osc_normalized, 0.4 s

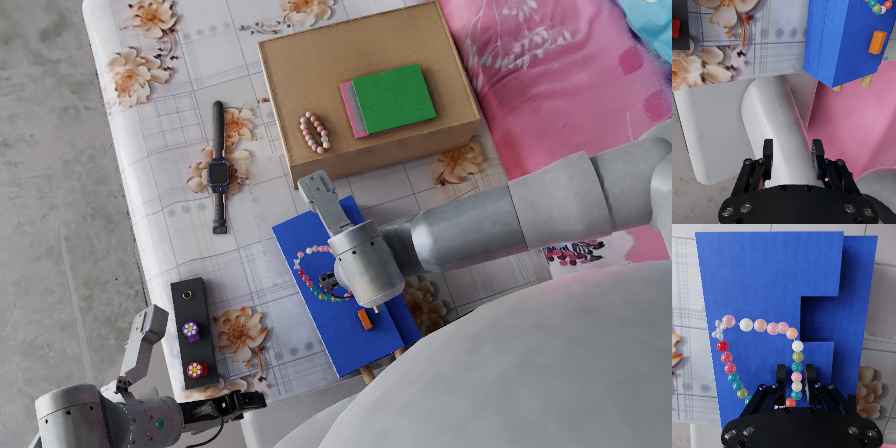R 297 -20 86, 17 2 -99, 13 -99 0, 17. L 154 170 162, -8 -53 -84, 10 -85 53, 36. Camera 130 51 1026, 25 -8 -96, -31 -95 0

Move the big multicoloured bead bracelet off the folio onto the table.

[0.000, -0.001, -0.003, 0.004, -0.005, 0.000, 1.00, 0.000, 0.000, 0.000, 0.000, 0.000, 0.000, -0.02]
